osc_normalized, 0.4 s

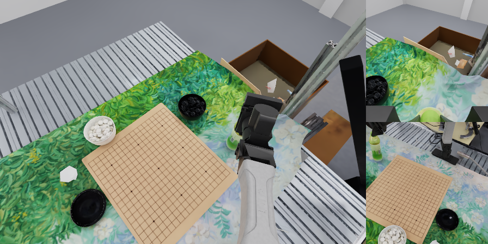R 281 -382 209, 52 -70 -48, -80 -59 0, 28. Camera 150 -2 805, 39 -30 -87, -61 -79 0

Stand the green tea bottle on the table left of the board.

[-0.002, 0.002, 0.161, 0.004, 0.018, 0.000, 0.51]
